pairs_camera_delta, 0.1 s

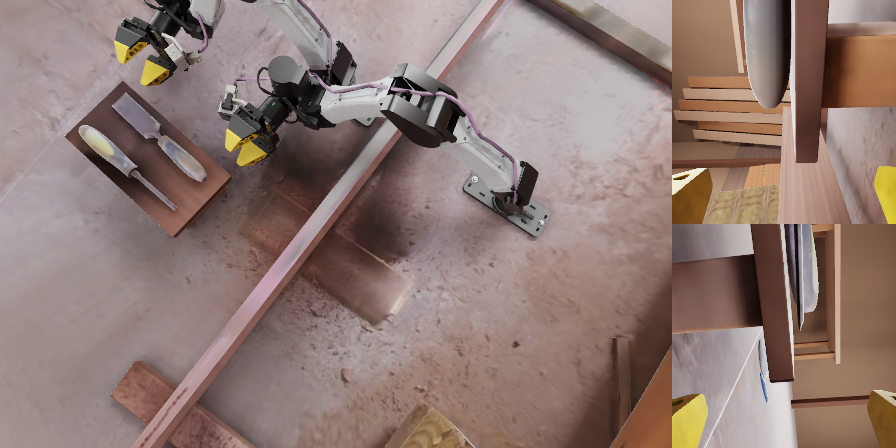R -430 -331 910, -47 87 -15, -7 -20 -98, 84. L -202 -145 869, -62 77 -14, 1 19 98, 85. Camera 954, 0 -18 -98

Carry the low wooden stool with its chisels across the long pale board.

R: position x=+2 y=-3 z=-8 rotation rx=+0.6 ry=-1.0 rz=-0.2 grip=+1 | L: position x=+3 y=+4 z=+0 rotation rx=-0.2 ry=+0.9 rz=-0.5 grip=+1
